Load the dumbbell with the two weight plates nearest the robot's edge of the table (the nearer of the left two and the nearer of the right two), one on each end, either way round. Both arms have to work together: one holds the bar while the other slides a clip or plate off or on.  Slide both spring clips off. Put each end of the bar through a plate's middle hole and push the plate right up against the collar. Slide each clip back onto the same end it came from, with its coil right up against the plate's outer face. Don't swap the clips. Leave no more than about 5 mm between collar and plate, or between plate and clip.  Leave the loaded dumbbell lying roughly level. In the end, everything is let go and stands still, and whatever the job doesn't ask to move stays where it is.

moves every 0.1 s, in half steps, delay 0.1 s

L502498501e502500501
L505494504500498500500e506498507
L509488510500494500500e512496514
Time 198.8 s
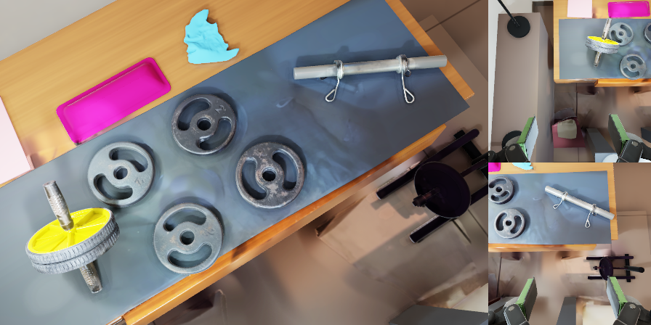C575 R605648303472587541585502553087e672607168 L418615187475587542585499553087e533594100

L515480520500490500500e520494524
L522472529500486500500e530490537
L527464540500482500500e537486551
L529462549500480500500e540484563
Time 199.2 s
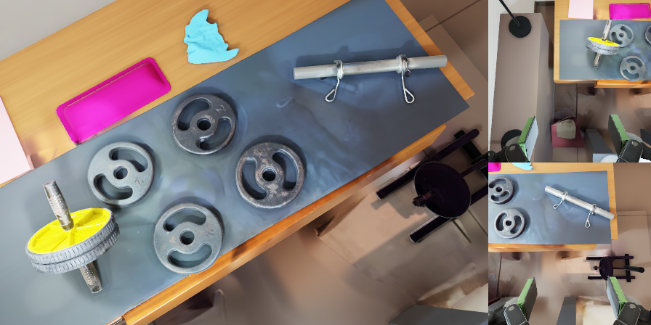C575 R605648303472587541585502553087e672607168 L420613189473587541583500556087e535594102

L530464561500476500500e542482575
L532468572499474497500e539480586
L532474583500472496500e537478596
L531484594499472493500e534480604
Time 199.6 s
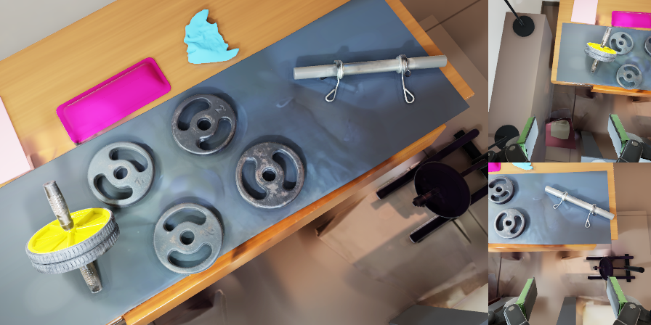C575 R605648303472587541585502553087e672607168 L427609198468587537577501564087e542592111

L530496602499470491500e528480612
L530512613498470488500e523482619
L529528621497468486500e517486623
L528544627498468484500e509488626
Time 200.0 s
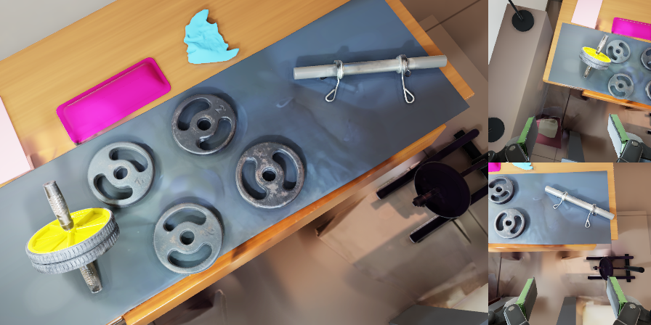C575 R605648303472587541585502553087e672607168 L433610213466589531568500574087e547590126

L526562631498466480500e499492628
L524580632498466475500e491494629
L524596632499466471500e480496628
L524610632499464467500e471500624
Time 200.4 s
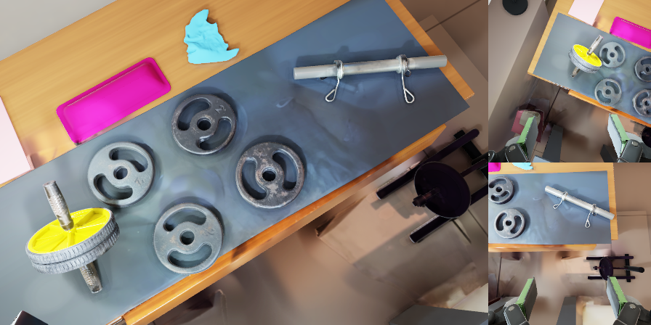C575 R605648303472587541585502553087e672607168 L438622233470592524555496584087e549590144

L525622628499464462500e460502620
L530630624500464459500e451504614
L536636620500462454500e444504606
L543636614501462452500e437506597
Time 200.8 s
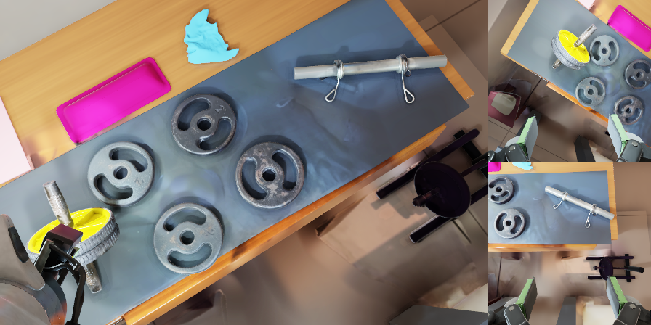C575 R605648303472587541585502553087e672607168 L442643252482597518538490592087e545591161

L551632609502460449500e432506588
L557626605503460447500e427506580
L566616600503460442500e424506570
L572602596504460441500e420506559
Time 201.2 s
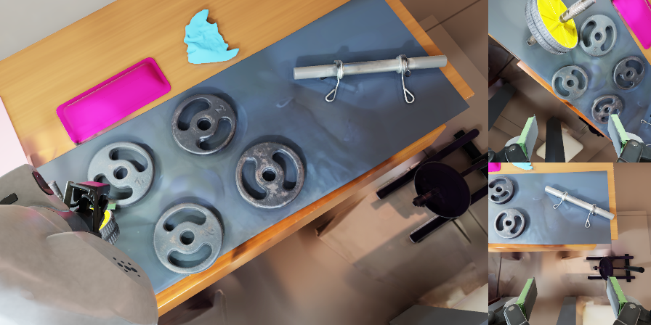C575 R605648303472587541585502553087e672607168 L450667267501599516516484597087e537592175

L579584595504460441500e420504550
L582564592506462440500e420502540
L587544592506462440500e422500530
L588526588506464440500e425500522
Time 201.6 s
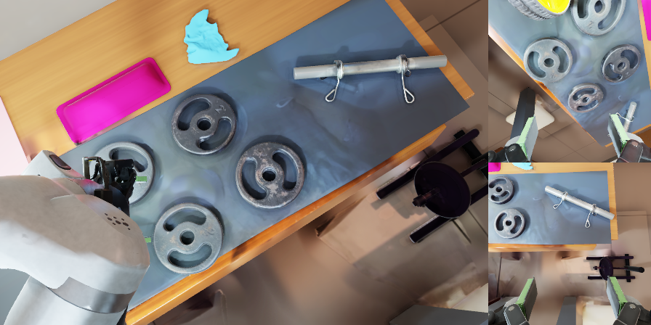C575 R605648303472587541585502553087e672607168 L461685280525595520492482598087e527594184

L587508585506466441500e428498515
L585490582506468441500e433498510
L582474579507470444500e437496505
L576460572506472446500e443496502
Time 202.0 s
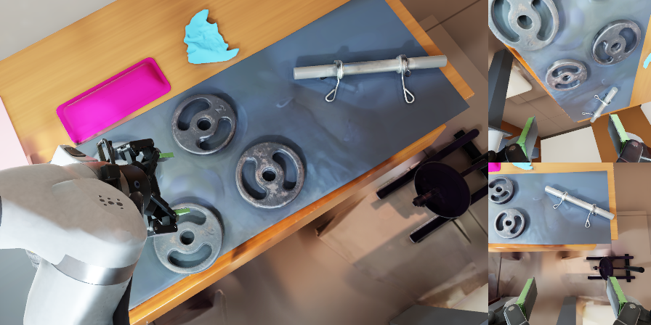C575 R605648303472587541585502553087e672607168 L473690292545585527470485594087e518595188

L569452567504474450500e449496498
L563444562504478454500e454496496
L554442556503480458500e460496496
L547440548503484462500e465496496
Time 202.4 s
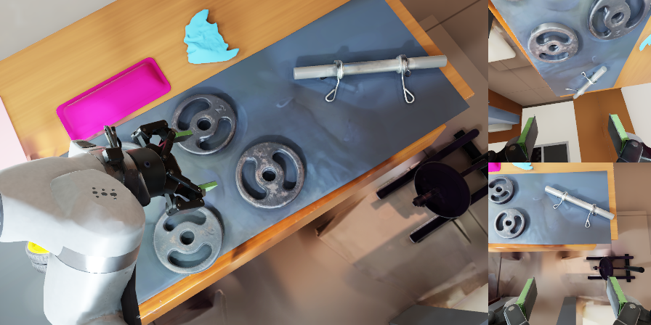C575 R605648303472587541585502553087e672607168 L483687301559572535456492590087e511594188

L539442541503486467500e471498496
L531448535504488471500e476498496
L525454528502492475500e482498497
L517462520502494481500e486500498
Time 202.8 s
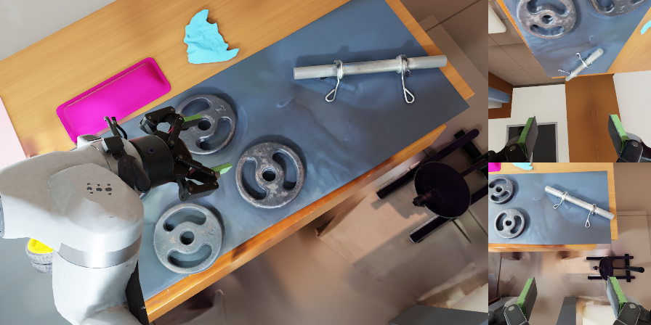C575 R605648303472587541585502553087e672607168 L488682306566563541450497586087e507594187

L512470514501496487500e489500500
L508476512500496489500
L507478509501498492500
L507480509501498492500
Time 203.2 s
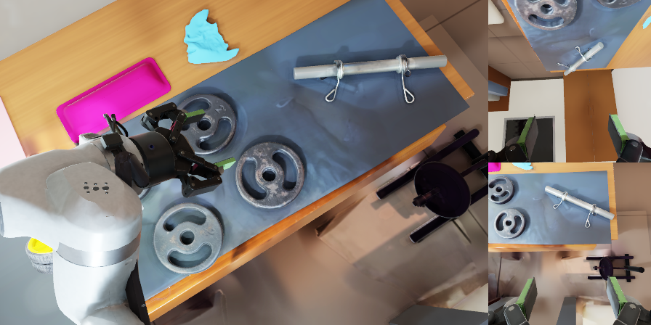C575 R605648303472587541585502553087e672607168 L490680307568561541449499586087e506594187

L505480509501498492500
L504484506501498494500
L500488504
L501494503
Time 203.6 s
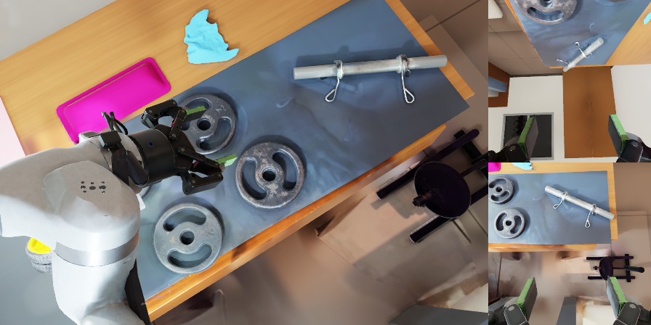C575 R605648303472587541585502553087e672607168 L490678308569559542448500585087e506594187

hold
hold
hold
R488522517498492495472
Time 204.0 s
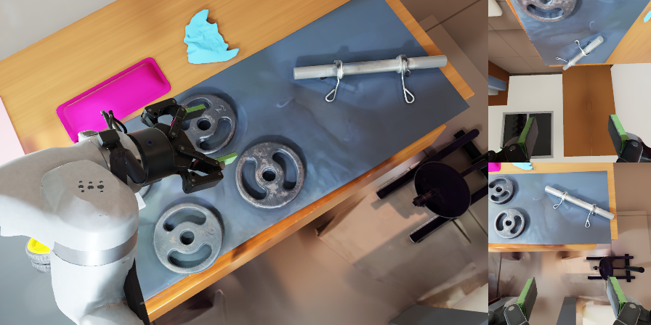C575 R605648303472587541585502553087e672607168 L490677309569558542448500585087e505594187

R479544534496484489472
R469562552495476487473
R461574566492472483488
R458578573492470483500
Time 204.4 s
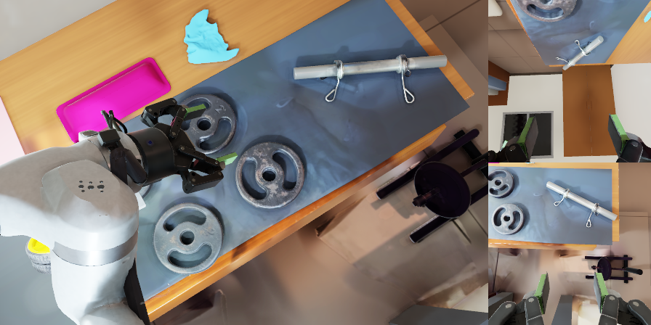C575 R603653306472588538581500559059e671603173 L490677309569558542448500585087e505594187

R459574576491470481500
R460568579493470480500
R462564579493470480500
R462562579495470481500
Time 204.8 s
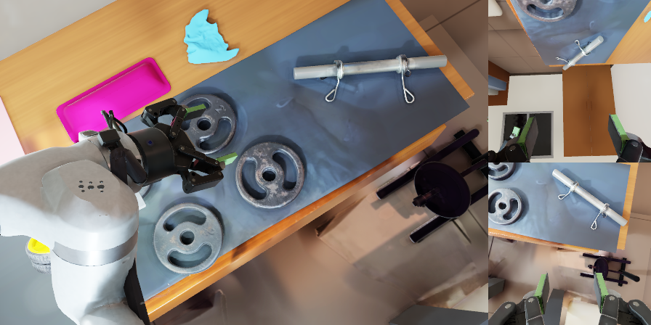C575 R597666314474592530572498570059e667591189 L490677309569558542448500585087e505594187

R463562580495470481500
R463564582496470479500
R463564582496470479500
R461566581495470481500
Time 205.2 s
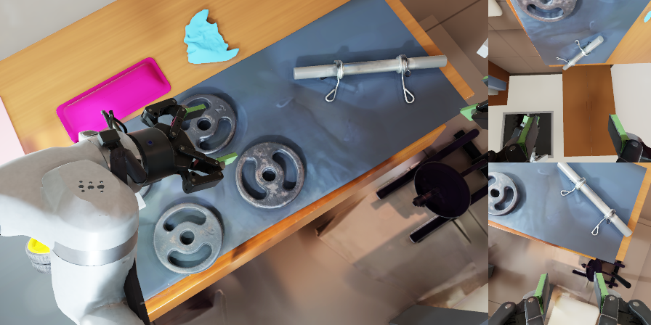C575 R592676323477595523561495579059e659583206 L490677309569558542448500585087e505594187

R461566581493470480500
R459566580494472482500
R456566581494472482500
R453568580494472484500
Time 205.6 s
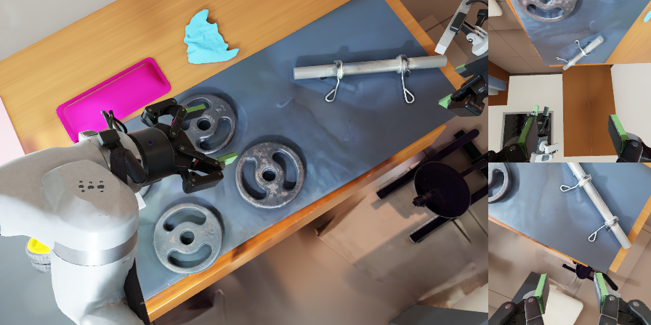C575 R588686331484597517548492587059e648580222 L490677309569558542448500585087e505594187

R453568580494472484500
R453570580493472486500
R453570580493472486500
R453570578491472485500
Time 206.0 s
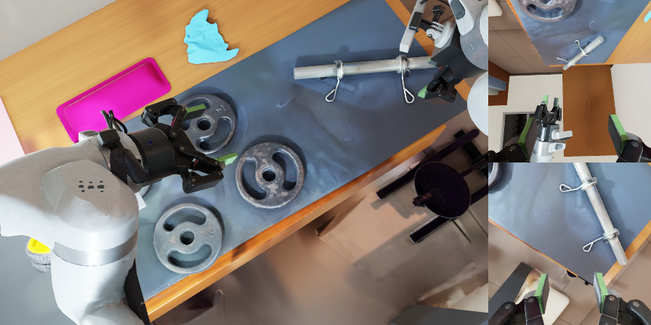C575 R582697340490599512535492593059e634581236 L490677309569558542448500585087e505594187

R453570578491472485500
R452570575491472485500
R452570571489472485500
R450570570489470485500
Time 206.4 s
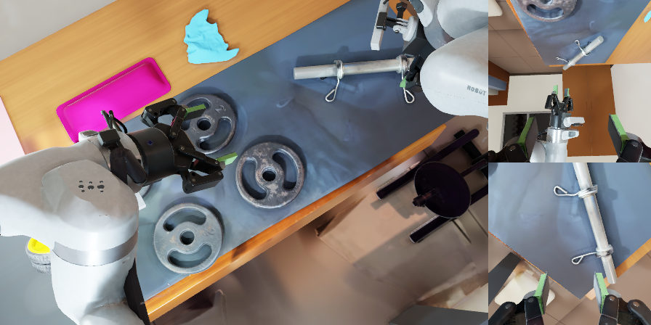C575 R577708350497600509521492598059e621587248 L490677309569558542448500585087e505594187

R451570568489472485500
R454566567488474486500
R466550555491480492500
R471542548491482492500
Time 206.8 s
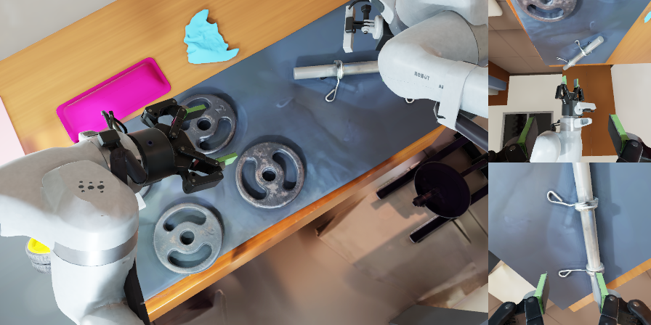C575 R571718358505600506506494600059e610595258 L490677308569558542448500585087e505594187

R476532542492486494500
R478526536492486494500
R480522533493488497500
R484518528493490497500
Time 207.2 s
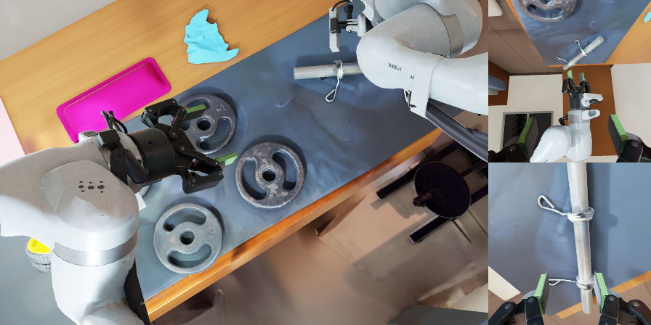C575 R568724363509600504499496600059e605602264 L490677308569558542448500585087e505594187

R485516524494490498500
R489514521494492498500
R489512519494492498500
R489512519494492498500
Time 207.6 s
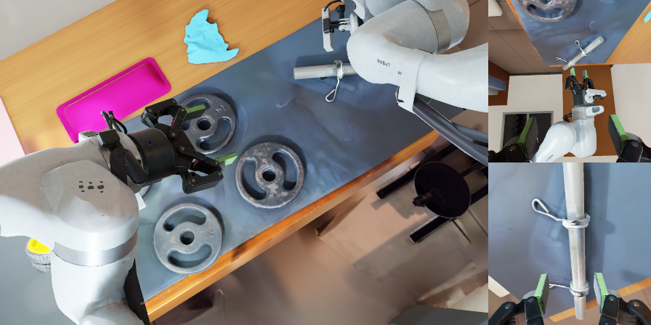C575 R567727366510599503495498600059e602606267 L490677308569558542448500585087e505594187

R489510519494492498500
R491506516496494498500
R494502513
R496500509
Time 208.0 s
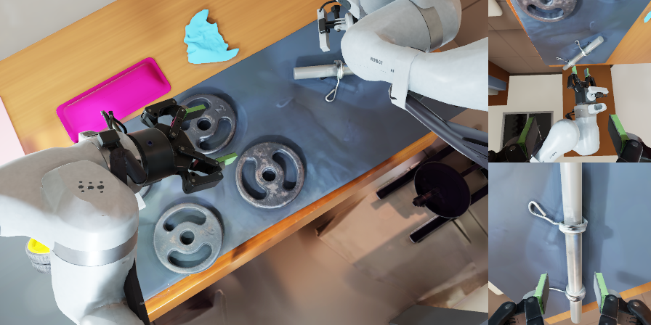C575 R566729368511599502493498600059e601608269 L490677308569558542448500585087e505594187

R499498506
R499496506
R500496504
R500498504
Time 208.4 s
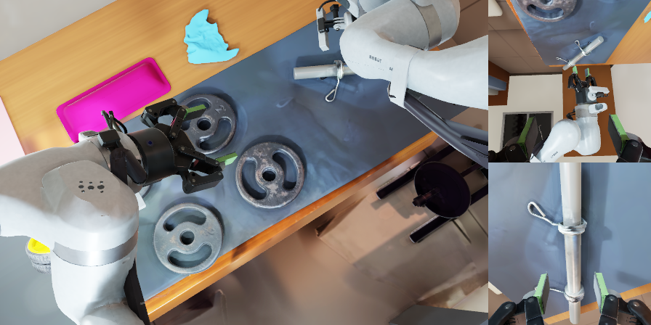C575 R565728368511599502492499600059e601609270 L490677308569558542448500585087e505594187

hold
hold
hold
hold
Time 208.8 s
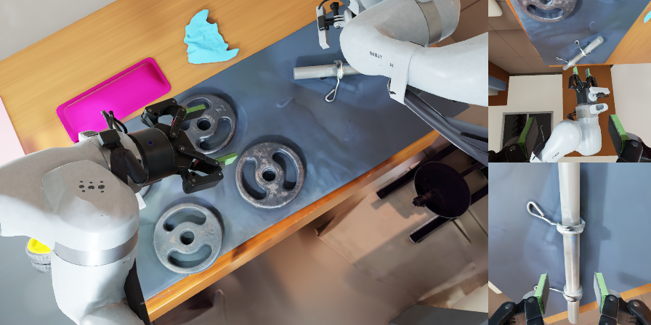C575 R565728369511599501492500600059e601609270 L490677308569558543448500585087e505594187

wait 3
R506526501
R510554502
R510554502
R511564505
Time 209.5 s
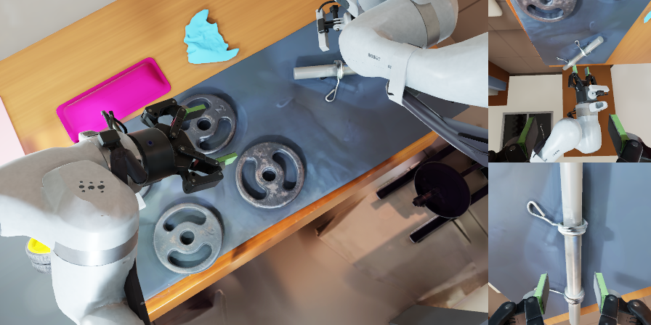C575 R566731368512599500492501600059e601610271 L490677308569558543448500585087e505594187

R508560508503500499500
R506556507
R501538507
R498532510
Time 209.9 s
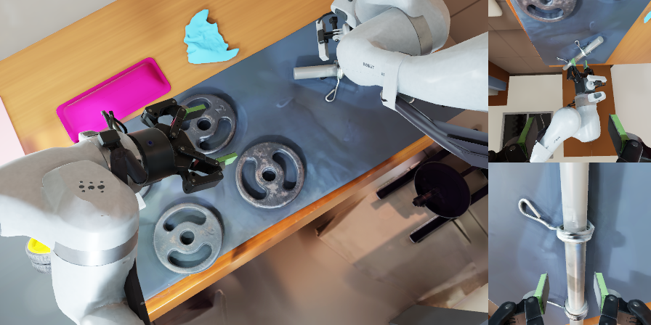C575 R568740368514599499492502600059e599614274 L490677308569558543448500585087e505594187

R498526510
R498524510505502504500
R500524511505502504500
R498522510
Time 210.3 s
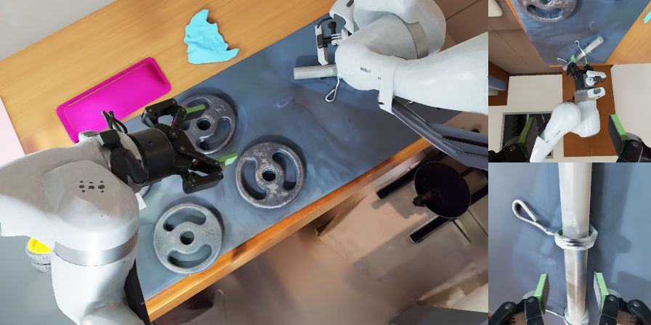C575 R568744368514599499491502600059e599616275 L490677308569558542448500585087e505594187

R499522508
R497522507
R497522507
R496516509
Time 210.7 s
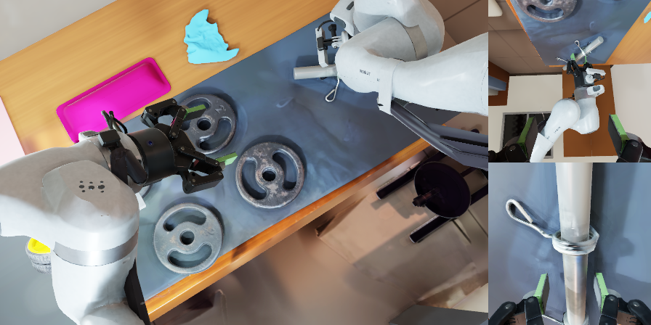C575 R569747368514599499491502600059e598617276 L490677308569558542448500585087e505594187

R496512509
R494506508
R494504508
R494504508
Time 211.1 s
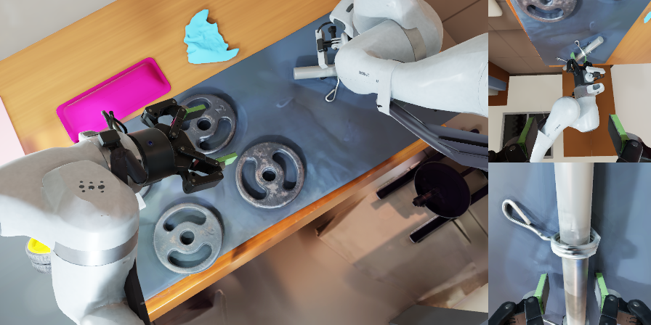C575 R569748368514599499491502600059e598618276 L490677308569558542448500585087e505594187

R495504507
R496504505
R497504501
hold
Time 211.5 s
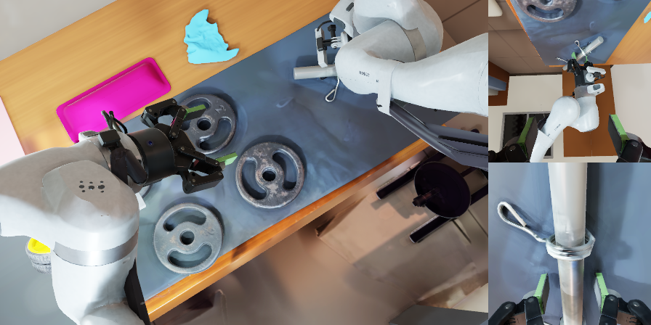C575 R569748369513599501491500600059e598618276 L490677308569558542448500585087e505594187

hold
R500500496
R500500496
R500500496
R500500496
R500500496
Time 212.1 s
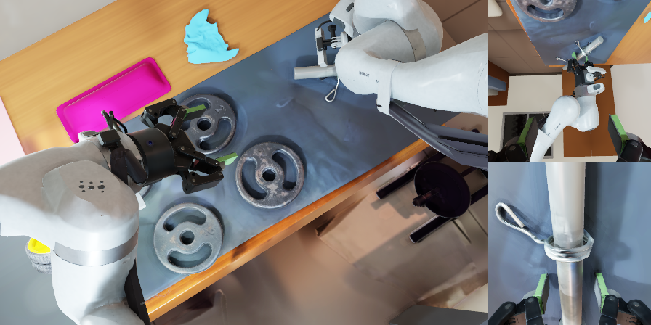C575 R568748370513599501492500600059e598619277 L490677308569558542448500585087e505594187

hold
hold
hold
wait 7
R501496498500500500460 L500500500500500500482
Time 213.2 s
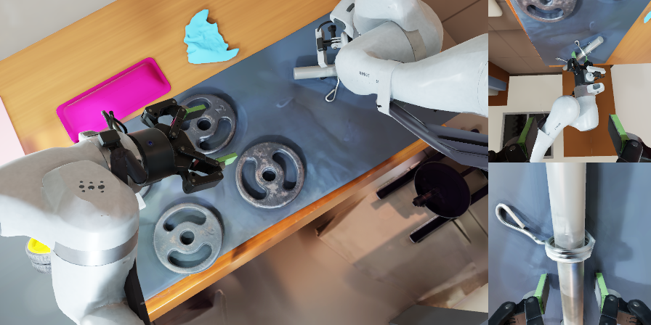C575 R568749369512599501492500600059e598619277 L490677308569558543448500585087e505594187

R501496498500500500460 L500500500500500500482
R501496498500500500460 L500500500500500500483
R501496498500500500460
R501500498500500500471
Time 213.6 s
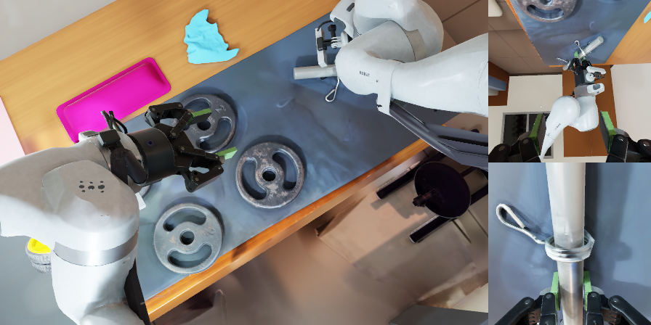C575 R568749369512599501492500600028e598618276 L490677308569558543448500585070e505594187

R500498500500498500472
R500498500500498500471
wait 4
R500488500
R500476500
R500448500
R500420500
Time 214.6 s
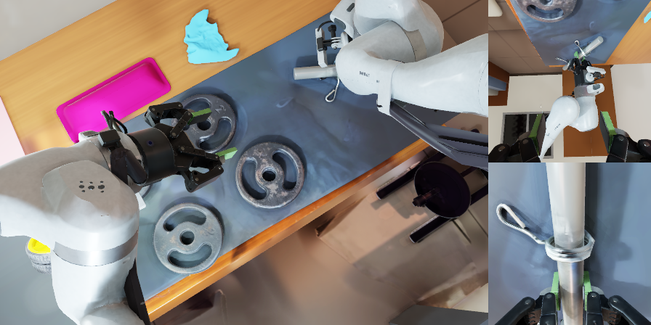C575 R568748369512599501492500600028e599618276 L490677308569558543448500585070e505594187

R499402497498514499490
R499394491497528497490
R497402486497544497490
R493412482498552495490
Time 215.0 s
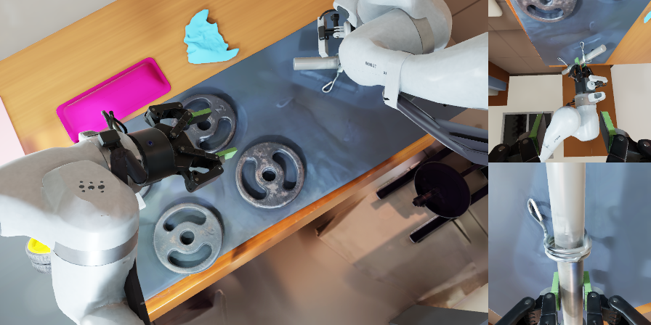C575 R567738369511599500500500600028e600613274 L490677308569558543448500585070e505594187

R487426479496554494490
R482434475496556494490
R478440475496556494490
R473442477496558494490
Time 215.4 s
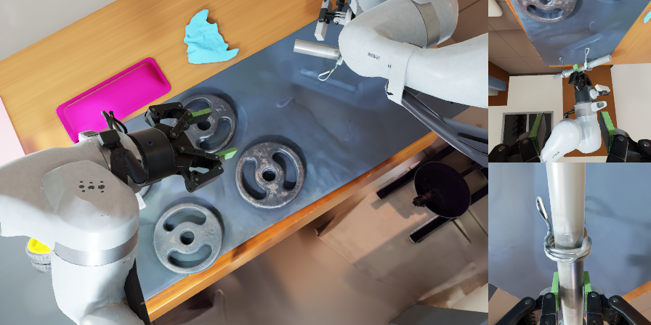C575 R566730364512599496526501597028e601609270 L490677308569558543448500585070e505594187

R470444478496558494490
R468444478496556494490
R466446477495556491490
R465448474495556491490
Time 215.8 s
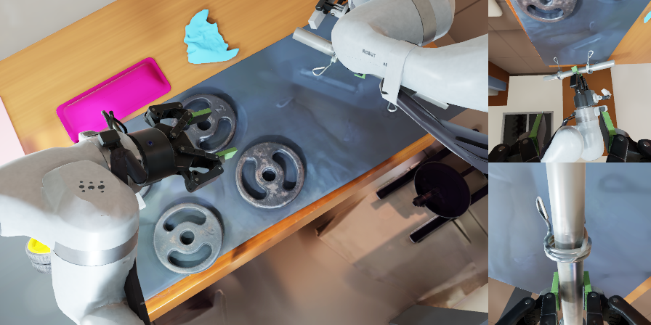C575 R562725359512599490552502585028e600608267 L490677308569558543448500585070e505594187

R464450473495556491490
R462452471497556492490
R462454471496556489490
R463454469496558489490
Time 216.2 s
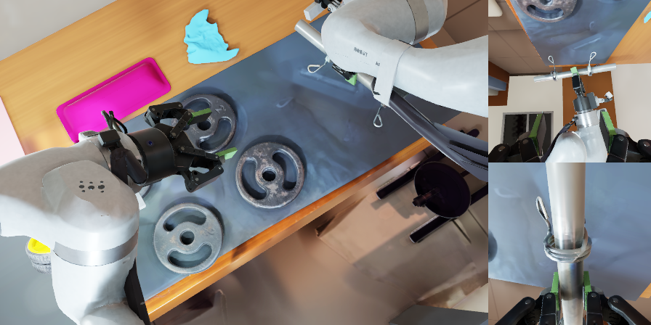C575 R556721353511598485573502568028e598607265 L490677308569558543448500585070e505594187

R461456468496558489490
R461456468498556490490
R461458468498556490490
R460458466497556488490
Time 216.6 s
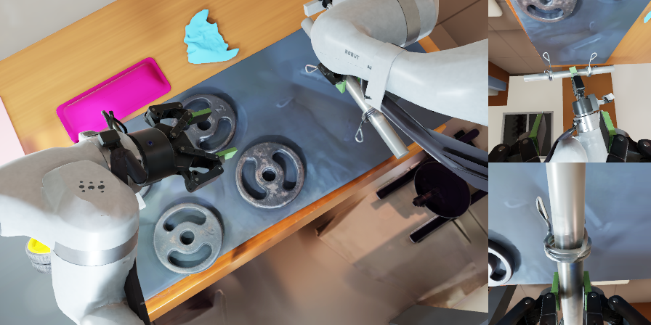C575 R551719347510598481590499545028e597606263 L490677308569558543448500585070e505594187

R461460464497556488490
R460462466497556488490
R460462466497556488490
R462464466497556488490
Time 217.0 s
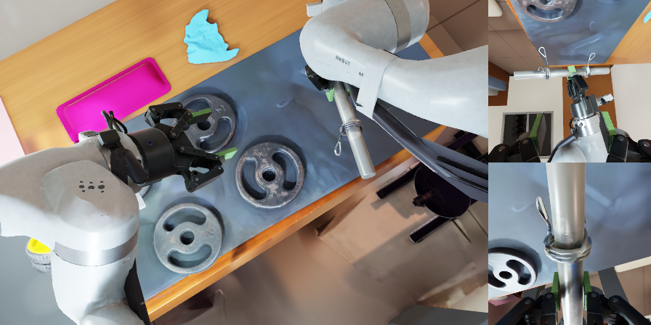C575 R546717341509597477598495518028e595606261 L490677308569558543448500585070e505594187

R462464466498556488490
R462464466499556487490
R463464465499556487490
R464466463497556486490
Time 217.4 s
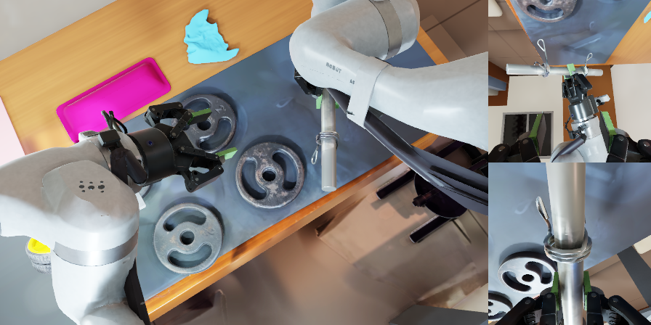C575 R540716335508596474599490490028e594605259 L490677308569558543448500585070e505594187

R466468462497556486490
R470468463499556487490
R471470466499556487490
R474470465499556487490
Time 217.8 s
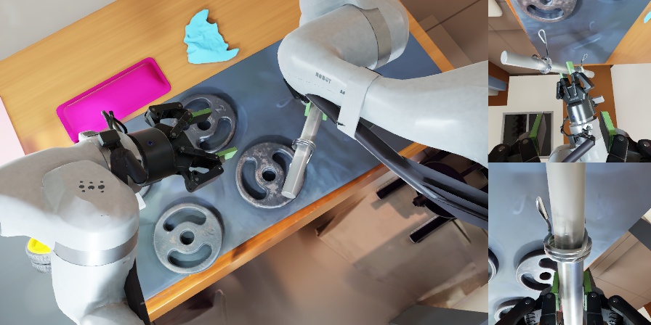C575 R534715330507596473592483464028e592605256 L490677308569558543448500585070e505594187

R475472467499556487490
R477472468501556487490
R479472473501552487490 L516526498
R481474479503550488490 L532550496
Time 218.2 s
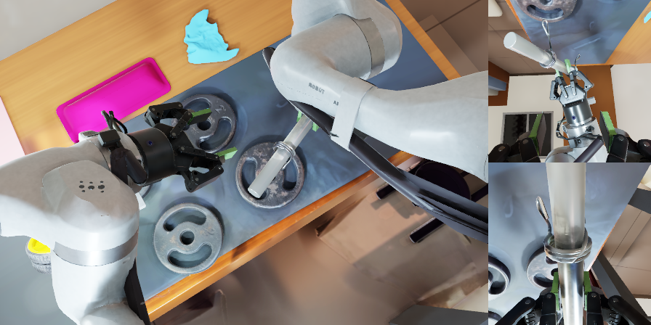C575 R531714325505596471577478440028e591604254 L490678308569558542448500585070e506594187

R485474485503540493490 L539560495
R486476492505540493490 L548572494
R489476495505540493490 L550574495
R490476498505538493490 L544564495
